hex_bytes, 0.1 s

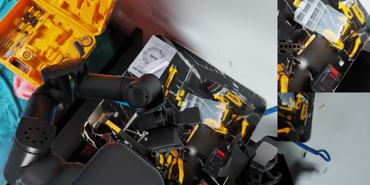R 376 1194 245, 38 57 73, 88 1 -47, 105. L 138 1267 291, 46 88 5, 10 0 -100, 12. Camera 1364, 0 95 32, 100 0 0

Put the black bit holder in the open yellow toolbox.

8008008008008008000007A27907A98167F97E6FFF
